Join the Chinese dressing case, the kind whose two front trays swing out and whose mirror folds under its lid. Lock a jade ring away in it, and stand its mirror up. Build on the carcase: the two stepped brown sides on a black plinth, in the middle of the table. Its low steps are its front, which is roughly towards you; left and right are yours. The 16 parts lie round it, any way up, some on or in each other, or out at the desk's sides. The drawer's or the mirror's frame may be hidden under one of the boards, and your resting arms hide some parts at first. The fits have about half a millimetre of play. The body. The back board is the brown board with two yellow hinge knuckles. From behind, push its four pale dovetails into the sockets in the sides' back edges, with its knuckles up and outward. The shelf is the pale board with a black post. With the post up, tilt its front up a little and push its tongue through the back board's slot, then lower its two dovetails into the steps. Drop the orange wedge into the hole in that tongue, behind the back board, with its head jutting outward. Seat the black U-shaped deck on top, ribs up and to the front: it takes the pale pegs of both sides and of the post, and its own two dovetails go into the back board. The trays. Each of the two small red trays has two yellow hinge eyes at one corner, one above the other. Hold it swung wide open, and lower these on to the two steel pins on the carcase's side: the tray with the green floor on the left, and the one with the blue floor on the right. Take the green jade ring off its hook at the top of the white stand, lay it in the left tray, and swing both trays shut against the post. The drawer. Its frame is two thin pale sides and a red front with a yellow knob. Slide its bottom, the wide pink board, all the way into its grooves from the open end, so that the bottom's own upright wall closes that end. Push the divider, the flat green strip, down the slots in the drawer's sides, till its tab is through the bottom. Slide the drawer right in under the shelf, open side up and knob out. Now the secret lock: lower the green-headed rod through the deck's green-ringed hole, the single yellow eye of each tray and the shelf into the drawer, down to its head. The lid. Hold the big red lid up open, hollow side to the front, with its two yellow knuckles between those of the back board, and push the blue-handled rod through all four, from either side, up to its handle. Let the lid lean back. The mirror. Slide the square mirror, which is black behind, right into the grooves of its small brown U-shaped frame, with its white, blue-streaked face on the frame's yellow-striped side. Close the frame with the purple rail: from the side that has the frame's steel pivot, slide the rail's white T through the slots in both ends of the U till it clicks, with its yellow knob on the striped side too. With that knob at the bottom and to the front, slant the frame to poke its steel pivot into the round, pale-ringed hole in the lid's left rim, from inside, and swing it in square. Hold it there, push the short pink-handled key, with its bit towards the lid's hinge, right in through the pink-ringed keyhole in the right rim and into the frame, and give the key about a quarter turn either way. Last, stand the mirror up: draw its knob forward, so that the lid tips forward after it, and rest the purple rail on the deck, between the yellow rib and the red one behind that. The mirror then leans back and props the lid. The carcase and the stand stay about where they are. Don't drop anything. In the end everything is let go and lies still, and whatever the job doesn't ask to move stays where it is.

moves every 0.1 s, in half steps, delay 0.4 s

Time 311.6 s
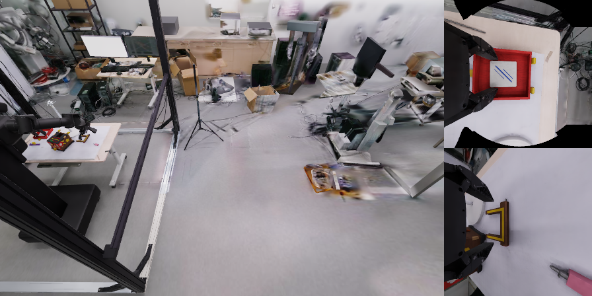C548 R106926674450587504493500400108e157813612 L000930688499596526600500507083e000822607

L500500500500500500460
L501500501500500500460
L500500500500500500460
L500500500500500500460
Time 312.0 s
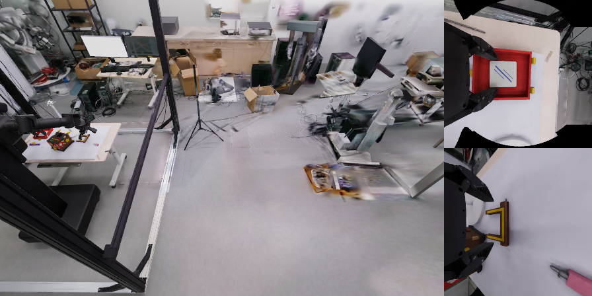C548 R106926674450587504493500400108e157813612 L000930688498596526600500507077e000822608

hold
hold
hold
hold
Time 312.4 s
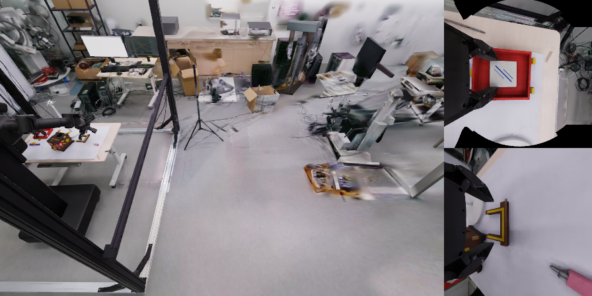C548 R106926674450587504493500400108e156813612 L000930689498596526600500507077e000822608

R493508499
R490516499
R487516499
R492514500
R494508500
R494510500
R493512501
R492512503
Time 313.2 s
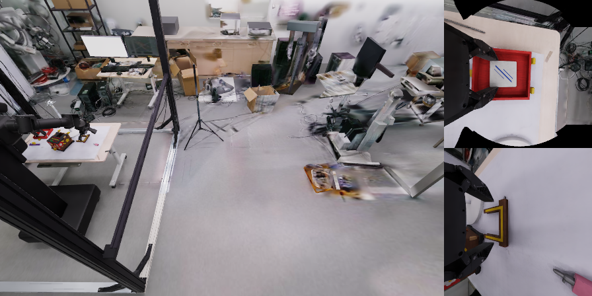C548 R104929674450587503493500400108e154815612 L000930689498596526600500507077e000822608

R494508503
R499502501501498499460
R500500503500498500460
R500498503500500500460
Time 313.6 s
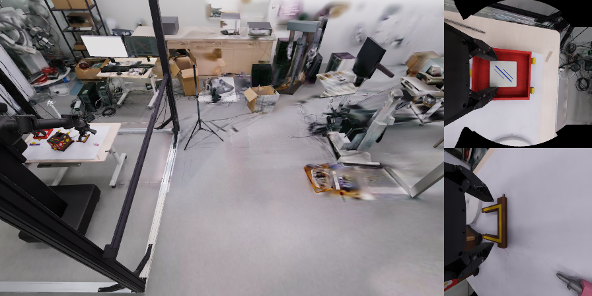C548 R103931674450587503493500400108e152816612 L000930689498596526600500507077e000822608

R500500500500500500460
R500500500500500500460
R500500500500500500460
R503500500
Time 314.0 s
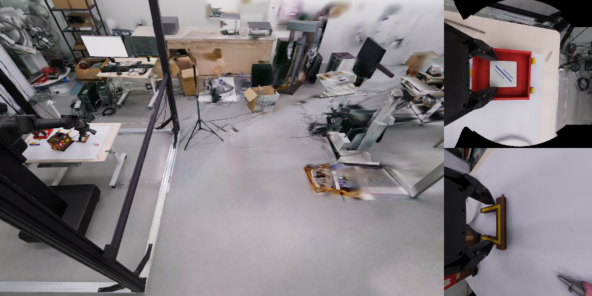C548 R103931674451587503494500400098e152817612 L000930689498596526600500507077e000822608

R503500500
hold
hold
hold
